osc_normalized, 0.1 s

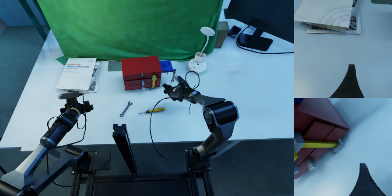R 366 -166 83, 56 23 -79, -42 -75 -52, 38. L 233 299 190, 76 9 -65, 12 -99 -1, 59. Camera -199 -25 914, 54 -1 -84, -2 -100 0

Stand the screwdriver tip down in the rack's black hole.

[-0.052, 0.038, -0.014, 0.070, 0.140, -0.098, 0.24, 0.000, 0.000, 0.000, 0.000, 0.000, 0.000, -0.21]
